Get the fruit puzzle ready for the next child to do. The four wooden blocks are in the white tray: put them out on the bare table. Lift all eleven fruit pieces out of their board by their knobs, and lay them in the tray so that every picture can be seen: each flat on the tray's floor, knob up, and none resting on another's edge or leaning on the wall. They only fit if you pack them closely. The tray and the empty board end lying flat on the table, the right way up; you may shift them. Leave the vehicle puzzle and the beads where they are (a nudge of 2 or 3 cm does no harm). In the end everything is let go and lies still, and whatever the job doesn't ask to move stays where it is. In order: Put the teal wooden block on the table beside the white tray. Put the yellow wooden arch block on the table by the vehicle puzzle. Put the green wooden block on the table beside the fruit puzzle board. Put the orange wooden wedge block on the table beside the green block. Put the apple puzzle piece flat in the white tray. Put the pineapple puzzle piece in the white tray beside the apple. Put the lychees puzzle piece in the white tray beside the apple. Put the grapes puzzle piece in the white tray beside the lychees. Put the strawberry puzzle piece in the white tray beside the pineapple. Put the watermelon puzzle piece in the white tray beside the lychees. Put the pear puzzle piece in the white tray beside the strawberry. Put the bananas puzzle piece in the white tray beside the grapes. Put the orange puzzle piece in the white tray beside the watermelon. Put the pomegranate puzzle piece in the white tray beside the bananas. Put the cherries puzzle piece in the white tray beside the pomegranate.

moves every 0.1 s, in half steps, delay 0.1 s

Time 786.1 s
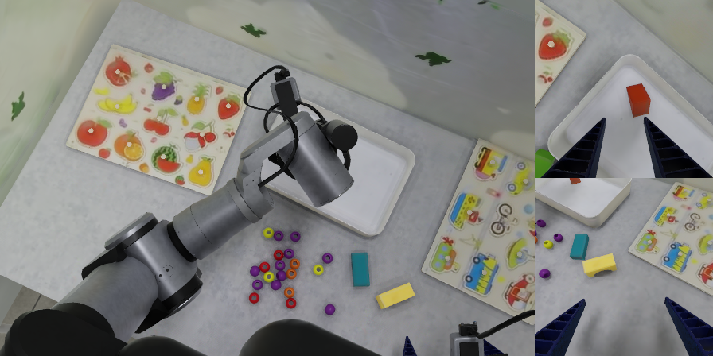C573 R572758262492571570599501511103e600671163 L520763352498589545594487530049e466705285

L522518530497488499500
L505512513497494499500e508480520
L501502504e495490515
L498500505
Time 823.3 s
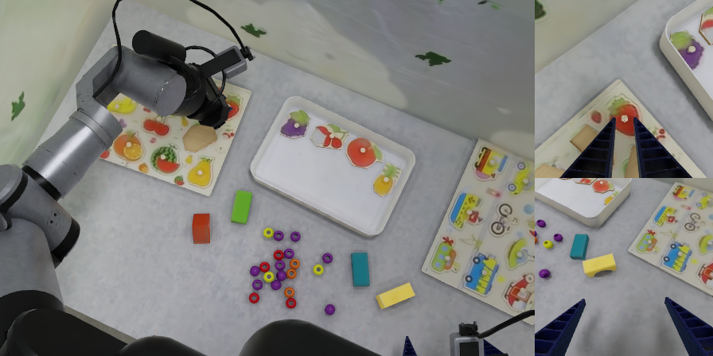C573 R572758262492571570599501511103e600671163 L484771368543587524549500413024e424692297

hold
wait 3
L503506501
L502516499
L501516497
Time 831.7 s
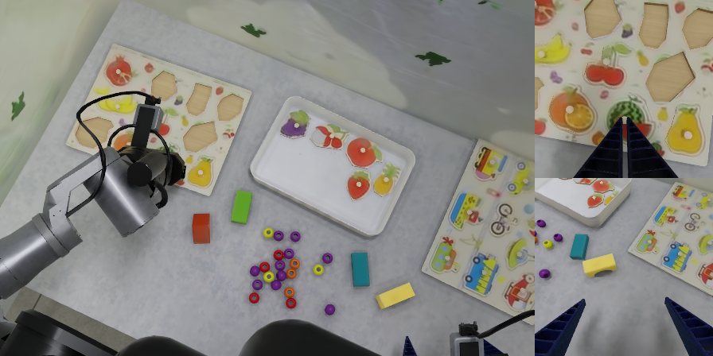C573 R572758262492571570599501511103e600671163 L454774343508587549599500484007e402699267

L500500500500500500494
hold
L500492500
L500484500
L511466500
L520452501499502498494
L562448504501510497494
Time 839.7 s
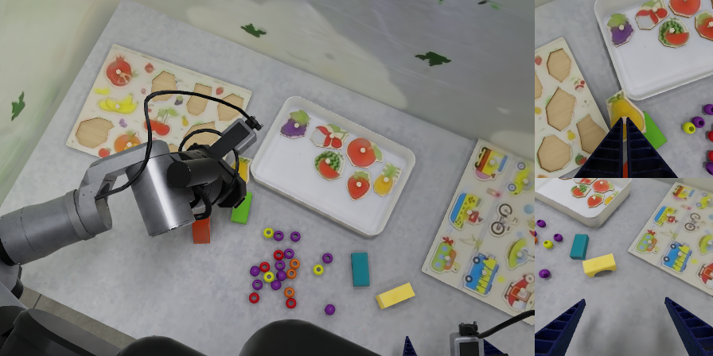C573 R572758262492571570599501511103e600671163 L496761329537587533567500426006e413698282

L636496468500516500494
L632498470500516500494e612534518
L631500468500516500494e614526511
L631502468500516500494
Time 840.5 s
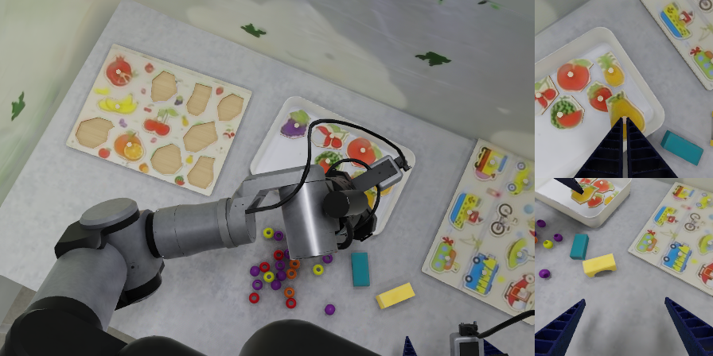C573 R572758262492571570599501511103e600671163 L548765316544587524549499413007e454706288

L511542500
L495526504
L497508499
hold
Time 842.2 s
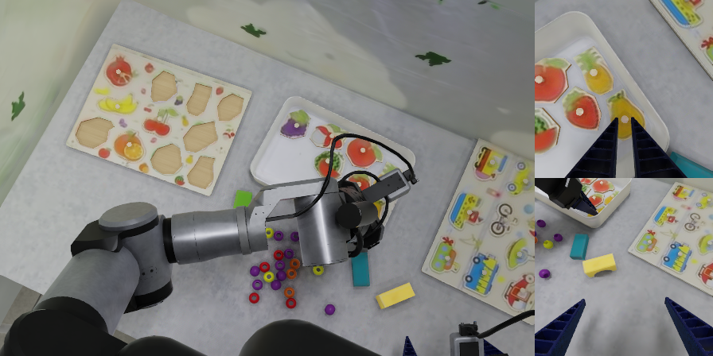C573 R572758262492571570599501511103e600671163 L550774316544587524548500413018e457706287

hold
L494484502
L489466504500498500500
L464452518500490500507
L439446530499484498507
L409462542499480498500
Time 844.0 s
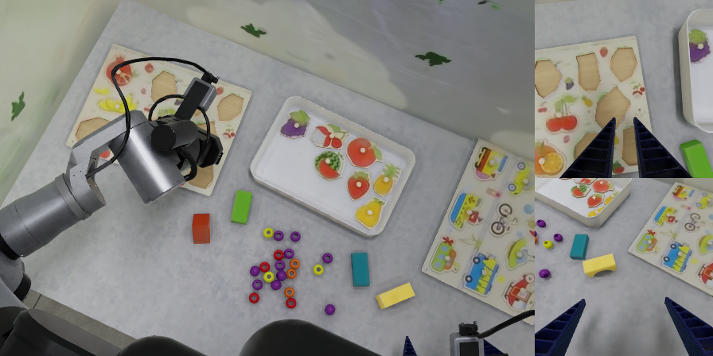C573 R572758262492571570599501511103e600671163 L468763352521587545591500458024e406695280

L376500555500472500500
L376502555500474500500
L377504555500474500500
L392518547501476502500
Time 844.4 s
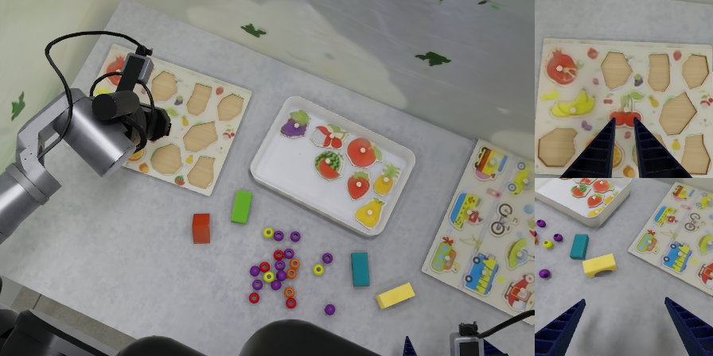C573 R572758262492571570599501511103e600671163 L443764363512587548597500476024e400691278

L410530540500480500500e506508498
L446538521499488498500
L475536512500492500500
L493520505
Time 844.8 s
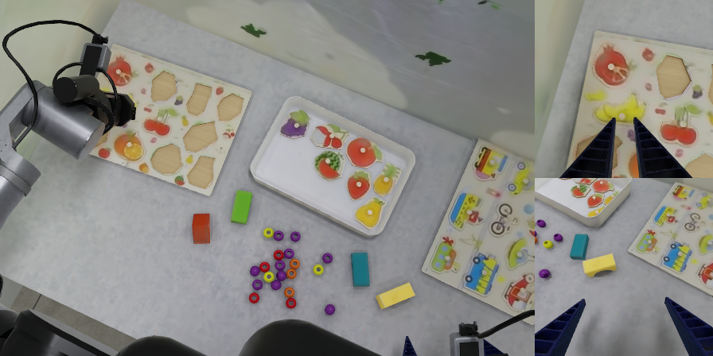C573 R572758262492571570599501511103e600671163 L431770368508587549599500485024e400691278

L499506503
hold
hold
hold
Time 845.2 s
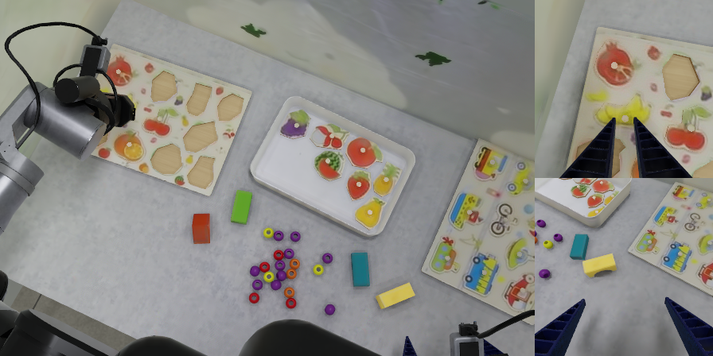C573 R572758262492571570599501511103e600671163 L430771369507587549599500486024e402692278

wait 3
L502508499
L502516499
L499516498
L497510499
L498504501
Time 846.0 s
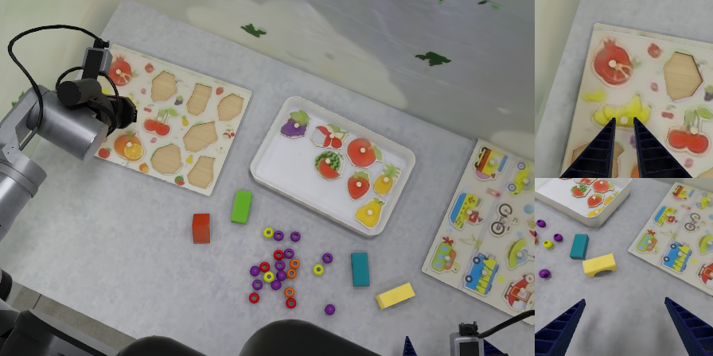C573 R572758262492571570599501511103e600671163 L430774369507587549599500486024e402693278

hold
L500500500500500500475
L500500500500500500475
L500500500500500500489
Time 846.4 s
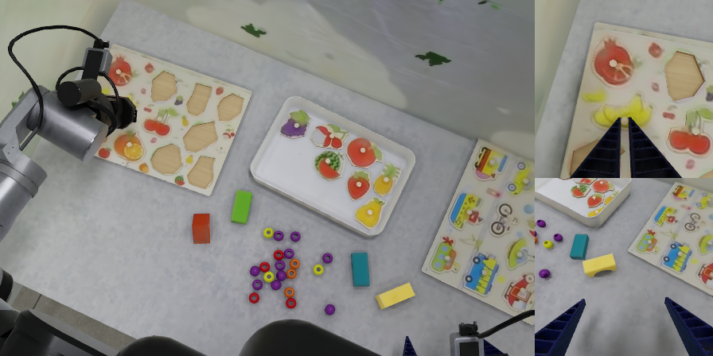C573 R572758262492571570599501511103e600671163 L430774369507587549599500486009e402693278

L500500500500500500494
L500500500500500500494
L500500500500500500494
L500492500
L500484500
L504460499
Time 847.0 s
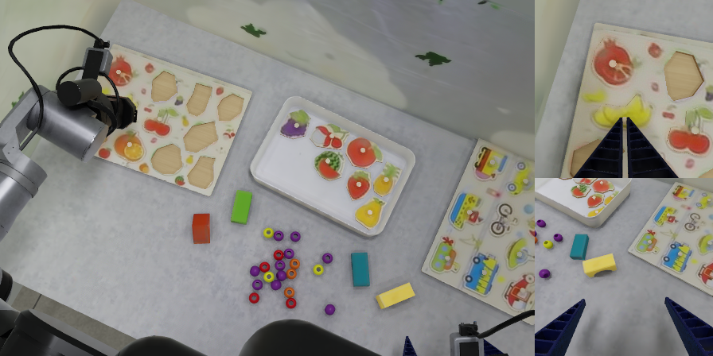C573 R572758262492571570599501511103e600671163 L431773369507587549599500485007e402692278

L509442496
L546432491502504499494
L581432481
L610452474502508499494
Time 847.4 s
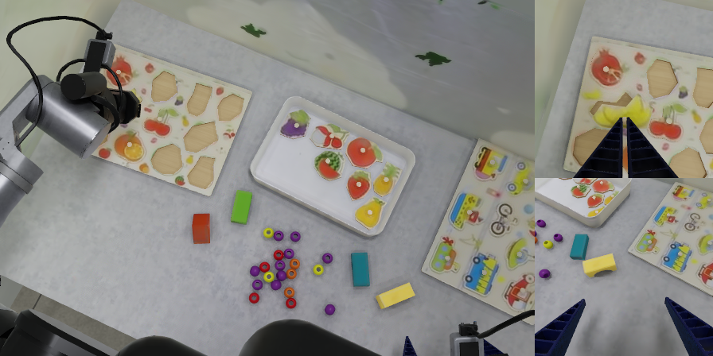C573 R572758262492571570599501511103e600671163 L439761366507587549599500485007e402691279

L628474469502510499494
L634494464500510500494
L633494467500510500494
L634496464499508498494
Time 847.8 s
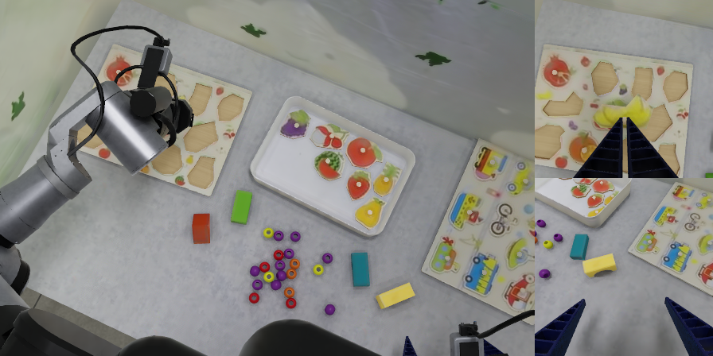C573 R572758262492571570599501511103e600671163 L465758359510587548598500479007e411696284

L633496467501508497494
L632498465500508500494
L631498466500508500494e598530515
L629504467500508500494e602526507
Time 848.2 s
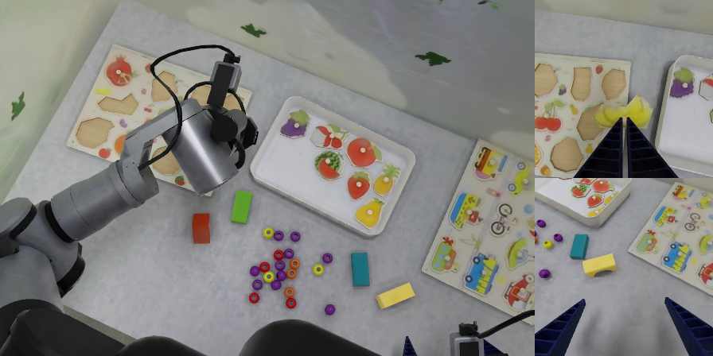C573 R572758262492571570599501511103e600671163 L493757352513587548597500474007e429702288

L626510465500506500494
L593538474500504500494
L562564484499504503494
L523560493
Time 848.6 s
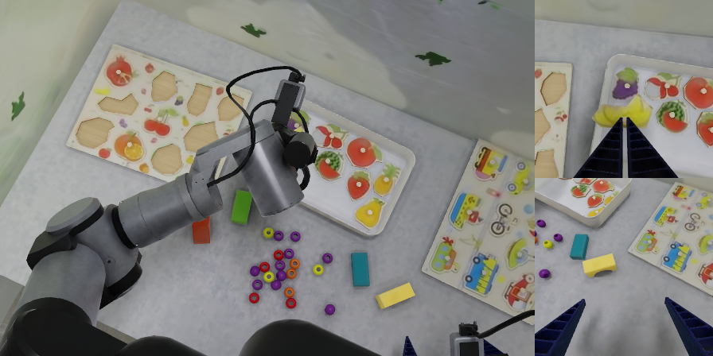C573 R572758262492571570599501511103e600671163 L514765347515587548595500470007e444706288

L506542498
L494522502
L497510497
hold
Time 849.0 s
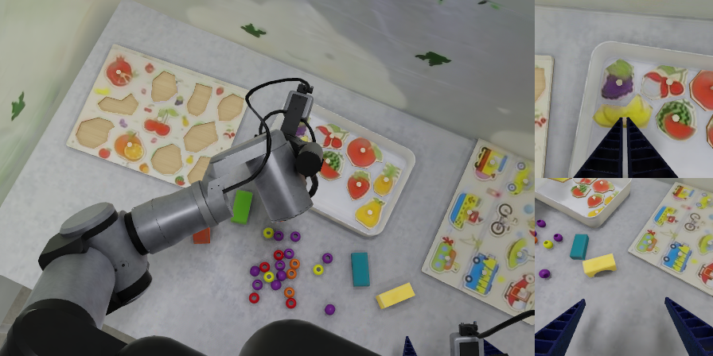C573 R572758262492571570599501511103e600671163 L515770347515587547595500470007e447707287

hold
L497514499
L497526497
L497526497
L497516499
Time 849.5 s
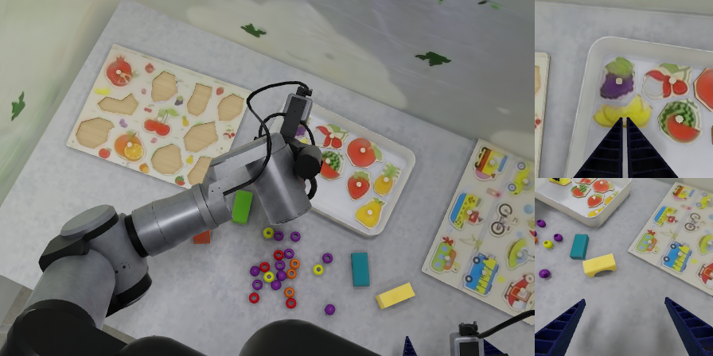C573 R572758262492571570599501511103e600671163 L514774347515587547595500470007e447707286

L498508501
hold
L499502498500498500514
L499500498500498500513
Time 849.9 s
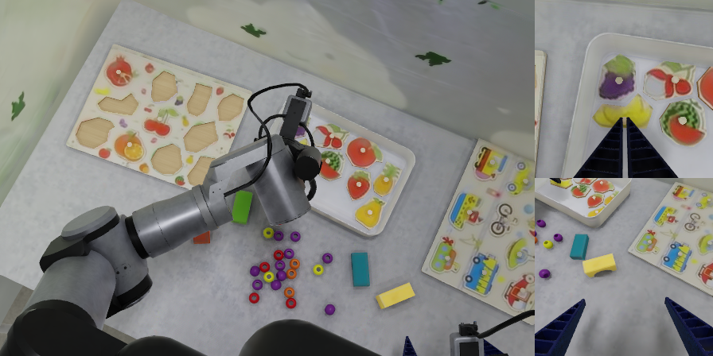C573 R572758262492571570599501511103e600671163 L515774347515587548596500471009e447708286

L497500499500500500509
hold
hold
hold
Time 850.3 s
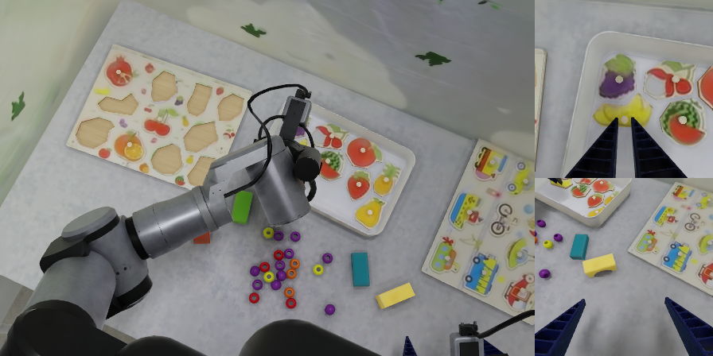C573 R572758262492571570599501511103e600671163 L514774347515587548596500471018e446707286

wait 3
L500482500
L497464499
L469442504500502500507
L439430504500506500507
L400452507502508499500
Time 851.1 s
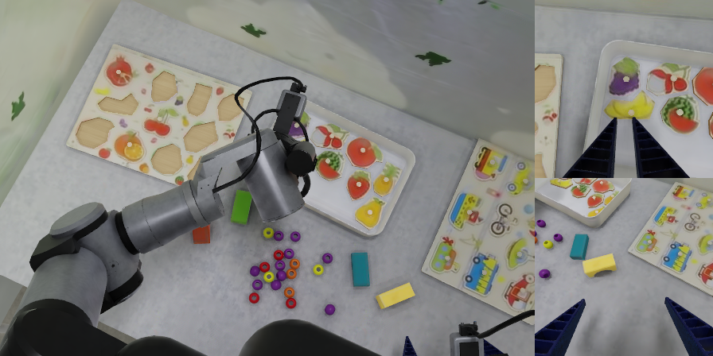C573 R572758262492571570599501511103e600671163 L507764347515587547595501468024e438705286

L377478505501510497500
L362494505500510500500
L365496506500512500500
L365500506500512500500
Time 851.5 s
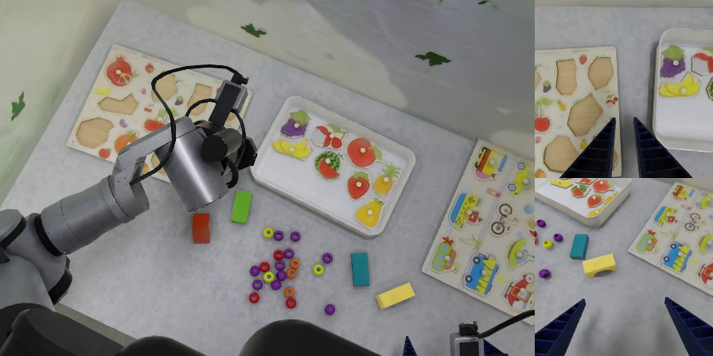C573 R572758262492571570599501511103e600671163 L481761348520587545591500459024e414699281

L363500507502510499500e400450447
L360504506500510500500e412446445
L358510504500508500500
L370526508501506502500
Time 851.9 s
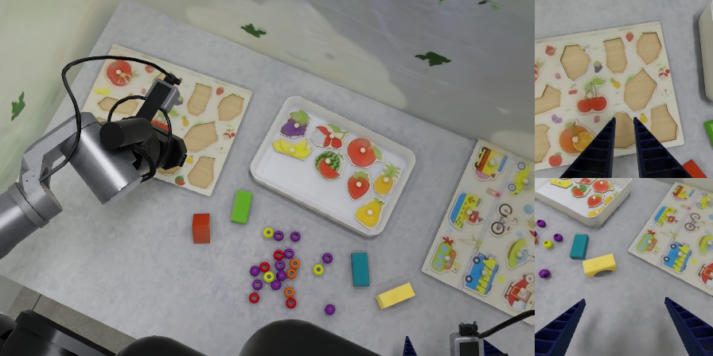C573 R572758262492571570599501511103e600671163 L453762349526586544587499451024e396689272

L390542505499506503500
L431544504
L462542502
L491526499
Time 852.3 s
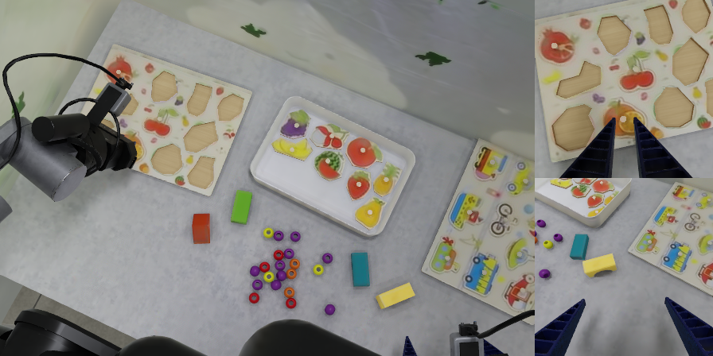C573 R572758262492571570599501511103e600671163 L438770349526587543585500448024e390683268

L497508499
hold
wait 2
L503510501
L503518501
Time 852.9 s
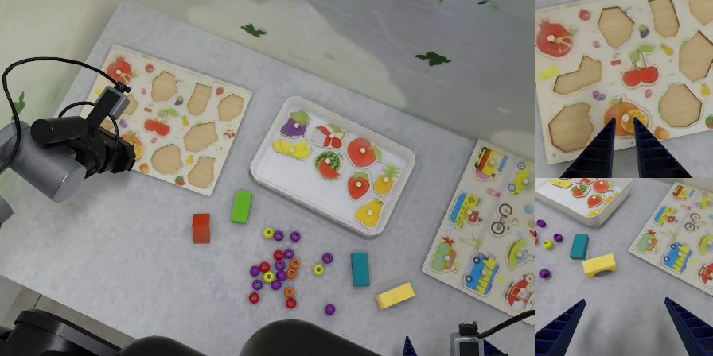C573 R572758262492571570599501511103e600671163 L437772349526587543586500448024e391685268

L502516499
L500510500
L500506500
hold
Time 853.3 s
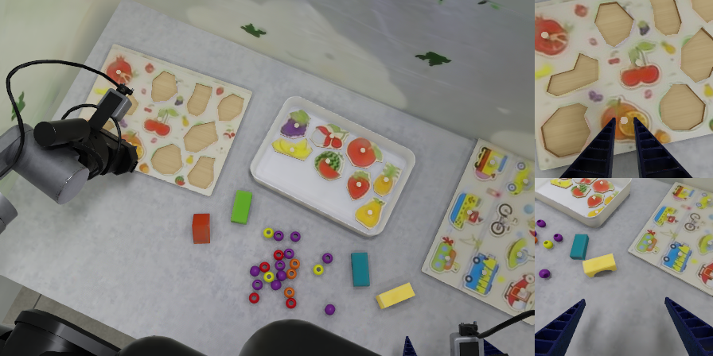C573 R572758262492571570599501511103e600671163 L438774349526587542586500448024e391686268

L498500501500500500475
L498500501500500500475
L498500501500500500489
L498500501500500500494
